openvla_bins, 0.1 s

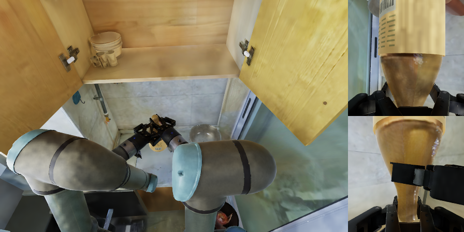R -96 14 814, -60 -57 56, -80 45 -40, 33. L -89 56 858, 62 -49 61, -79 -43 44, 73. Camera 1123, -3 -69 -73

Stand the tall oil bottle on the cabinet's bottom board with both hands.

127 119 111 129 127 127 1 127 119 112 128 127 127 98
